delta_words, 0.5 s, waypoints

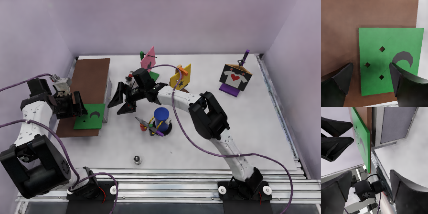R -224 712 459, -92 38 -7, 38 92 6, 66. L -381 704 434, 15 80 58, 98 -21 4, 64. Camera 827, -2 84 54, 100 3 0

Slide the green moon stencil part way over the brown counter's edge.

R right 0 tipaway 1 open 1 L down 7 tipaway 0 open 1
